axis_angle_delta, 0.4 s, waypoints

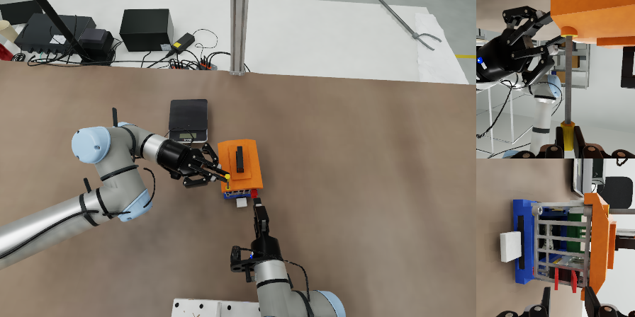R 376 -101 97, 92 12 -37, 37 6 93, 36. L 422 -1 219, -36 -93 1, 93 -36 -1, 13. Camera 255 -28 725, 40 -1 -92, 4 -100 3

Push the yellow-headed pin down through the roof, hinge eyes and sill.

right rotation: -0.98 0.00 0.22 0.1; gripper: 3.6
left position: 0.0 0.0 -2.7; rotation: 0.86 0.04 0.50 0.1; gripper: 0.0
